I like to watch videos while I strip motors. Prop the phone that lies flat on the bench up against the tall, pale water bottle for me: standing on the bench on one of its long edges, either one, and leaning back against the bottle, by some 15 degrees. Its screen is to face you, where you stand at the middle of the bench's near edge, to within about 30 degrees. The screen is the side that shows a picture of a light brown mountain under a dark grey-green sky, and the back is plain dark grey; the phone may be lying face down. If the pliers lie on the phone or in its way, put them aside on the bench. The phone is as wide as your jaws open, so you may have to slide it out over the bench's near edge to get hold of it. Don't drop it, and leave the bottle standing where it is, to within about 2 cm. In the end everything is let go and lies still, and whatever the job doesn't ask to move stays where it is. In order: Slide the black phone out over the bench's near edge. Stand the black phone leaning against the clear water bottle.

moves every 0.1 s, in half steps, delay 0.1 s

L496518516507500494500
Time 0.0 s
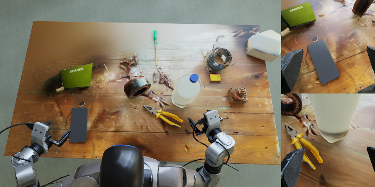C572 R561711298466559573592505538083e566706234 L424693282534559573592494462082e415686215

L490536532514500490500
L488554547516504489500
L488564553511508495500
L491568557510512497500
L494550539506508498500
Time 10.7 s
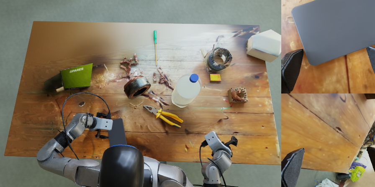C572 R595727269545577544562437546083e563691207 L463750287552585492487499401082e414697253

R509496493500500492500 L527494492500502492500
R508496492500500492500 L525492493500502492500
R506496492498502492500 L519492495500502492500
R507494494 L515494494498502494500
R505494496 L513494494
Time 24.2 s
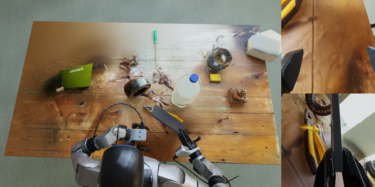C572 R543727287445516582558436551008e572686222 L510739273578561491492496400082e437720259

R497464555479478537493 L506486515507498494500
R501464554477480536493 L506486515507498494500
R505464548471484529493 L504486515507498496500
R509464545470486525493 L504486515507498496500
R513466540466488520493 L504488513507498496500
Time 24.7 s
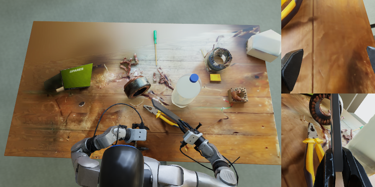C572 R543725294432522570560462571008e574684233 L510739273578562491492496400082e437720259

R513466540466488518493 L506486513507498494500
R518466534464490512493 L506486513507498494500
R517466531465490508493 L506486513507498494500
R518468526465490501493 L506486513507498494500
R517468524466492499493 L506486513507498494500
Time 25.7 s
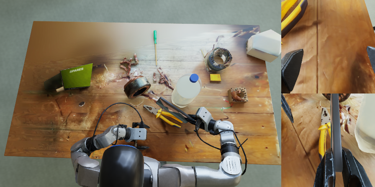C572 R552724297425557533552520583008e574675243 L511737275580560494493499400082e437720260

R523488529494496493493
R517490531
R514482534509498495493
R509480531510498497493
R509480531510498497493
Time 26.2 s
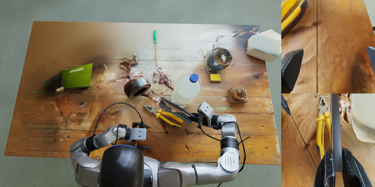C572 R555728299426562527552526581008e574679247 L511738275580559494493499400082e436719260

R507480531510498497493
R509478531510498497493
R506476527512498497493
R503472526512498499493
R501468525512498499493
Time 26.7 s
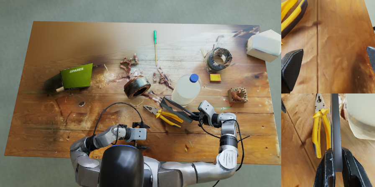C572 R557730300427563526552527581008e574681248 L511738275580559494493499400082e436719260

R499468525515498500493
R498468523515496500493
R499466525515496500493
R499466525515496500493
R499466525515498500493
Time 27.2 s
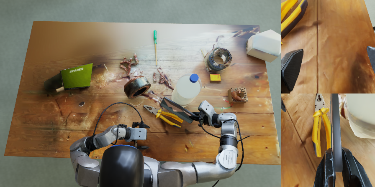C572 R557730300427563525552528581008e574681249 L511738275580559494493499400082e436719260

R497466526515498500493
R497466526515498500493
R497466526515498500493
R499466525515498500493
R499466525515498500493
R498470521513498501493
R497472519512498499493
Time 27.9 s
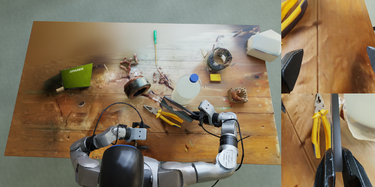C572 R557729300427563526552527581008e574681249 L511738275580559494493499400082e436719260

R497472519512498499493
R499474519510498499493
R499474519510498499493
R501474518510498499493
R500476516510498499493
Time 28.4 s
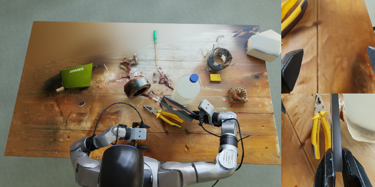C572 R557728301427563526551526582008e574681249 L511738275580559494493499400082e436719260

R500476516510500499493
R499476517510500499493
R499476517511500501493
R499474517511498501493
R500474516511498501493
R499474517511498501493
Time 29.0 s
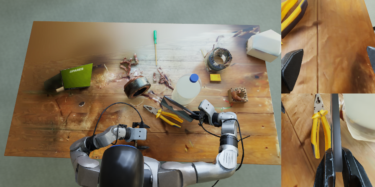C572 R557729301427563526552526582008e574681249 L511738275580559494493499400082e436719260

R499476519511498501493
R497476519511498501493
R499476517510498499493
R499476517510498499493
R499476517510498499493
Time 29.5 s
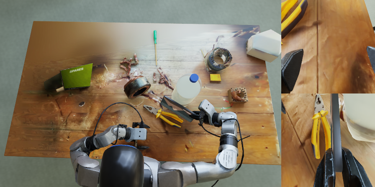C572 R557729301427563526551526582008e573682249 L511738275580559494493499400082e436719260

R500480521512498499493
R499482525512498499493
R497486528514496498493
R498486530514496498493
R497488528512496497493
R497488526512496497493
R500490523510498497493
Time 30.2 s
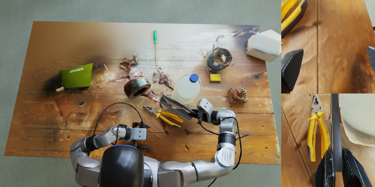C572 R556730304427563527550523583008e573684251 L511738275580559494493499400082e436719260

R500494521510498499493
R500490521510498499493
R499490517510498499493
R500490516510498499493
R499488517510498499493
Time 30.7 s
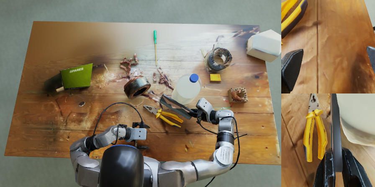C572 R556733304427563527550523583008e572686252 L511738275580559494493499400082e436719260

R500492516508498500493
R500492515508498500493
R500490515508498500493
R499488517510498499493
R499492517508498500493
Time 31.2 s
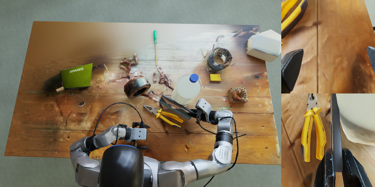C572 R556735304427563527550523583008e572688253 L511738275580559494493499400082e436719260

R498492515508498500493
R500492515508498500493
R499490517510498499493
R500490516508498500493
R500490516508498500493
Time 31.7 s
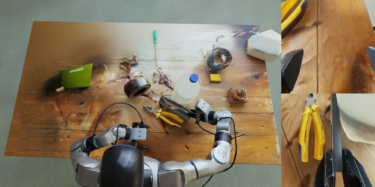C572 R556737305427562527550523584008e571689253 L511738275580559494493499400082e436719260

R500494516508498500493
R500496515508500498493
R500500500500500500493
hold
hold
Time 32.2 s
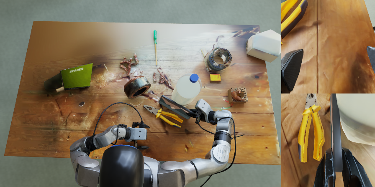C572 R556737305426561527549522584008e571690254 L511738275580559494493499400082e436719260

R502496501
R503494503
R503492503
R503492503
R502490506
R502490506
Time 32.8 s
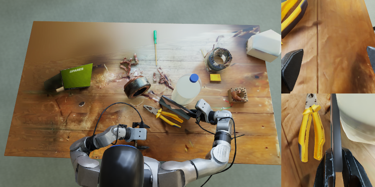C572 R556737305426562527550523584008e571690254 L511738275580559494493499400082e436719260

R502490506
R502490506
R502490508
R502490508504500499529
R502490508504500499529
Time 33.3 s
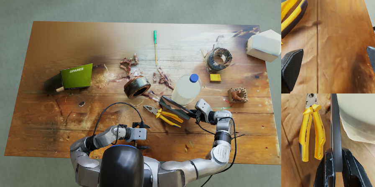C572 R556738304426562526550524583014e571690253 L511738275580559494493499400082e436719260

R502488508504498499522
R501486510
R501486510
R499486513506500498500
R499486513506500498500
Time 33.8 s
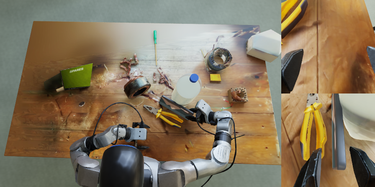C572 R556738303426562525549525583036e571689253 L511738275580559494493499400082e436719260

R509472510506500498509
R516458506506500500509
R529436498506500500505
R532422495509500502500
R536414494508500500500
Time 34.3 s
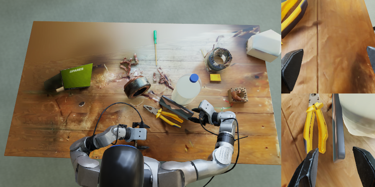C572 R561732301427563525550525583044e572686252 L511738275580559494493499400082e436719260

R532412495509498502500
R519436501509498502500
R508460506507500502500
R503476512508502500500
R503478512506500500500
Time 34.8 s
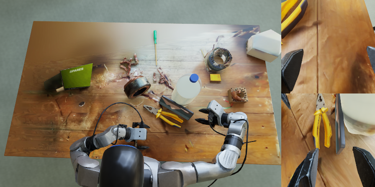C572 R564724299426563525549525583044e573681250 L511738275580559494493499400082e436719260

R503480512508500500500
R501480512508500500500
R501484512506500498500
R500482515508500500500
R502482514508500498500
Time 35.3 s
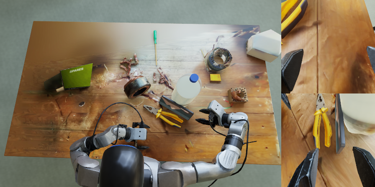C572 R564723299426562525549525583044e573681250 L511738275580559494493499400082e436719260

R501484510506500498500
R501484510506500498500
R503484510506500498500
R503484512508500498500
R503484512508500498500
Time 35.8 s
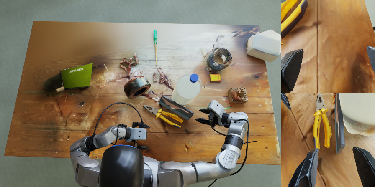C572 R564723299426562525550525583044e573681250 L511738275580559494493499400082e436719260

R501484512508500498500
R501484512508500498500
R503484510508500498500
R501482510508500498500
R501482512508498500500
R502480514508498500500
R502480514508500500500
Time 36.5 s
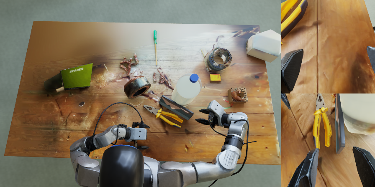C572 R564723299426562525549525583044e574681249 L511738275580559494493499400082e436719260

R503484510506500498500
R501484510508500498500
R501482512508500498500
R501482512508500498500
R502480514508500498500
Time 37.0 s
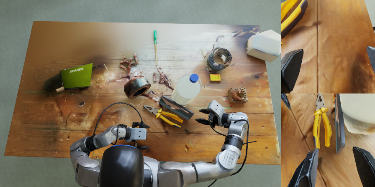C572 R564723299426562525549525583044e573681250 L511738275580559494493499400082e436719260

R502480514508500498500
R502480514508500498500
R504480513508500498500
R503480512508500498500
R503486510
R502488506
R502490506
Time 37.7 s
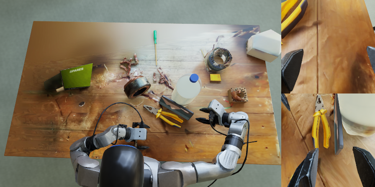C572 R564722300426562526550524584044e573681250 L511738275580559494493499400082e436719260

R500490506
R500490508
R502490508
R502490508
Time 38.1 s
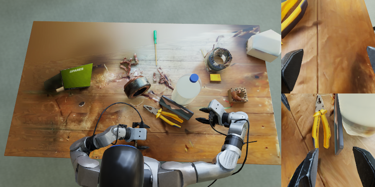C572 R564722300426562526550524584044e573681250 L511738275580559494493499400082e436719260

done
